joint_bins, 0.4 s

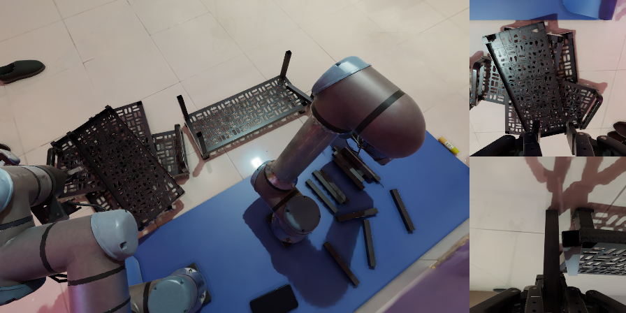R joints 6 -68 126 -152 -30 -85, 414 -659 118, 87 6 -50, -7 100 0, 22. L joints 71 -126 112 -102 -80 -15, 377 290 421, 45 2 -89, 1 100 3, 36. Camera -2 24 1003, 34 -20 -92, -51 -86 0

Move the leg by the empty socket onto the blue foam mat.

127 124 120 141 128 126 0 128 128 128 128 128 128 106
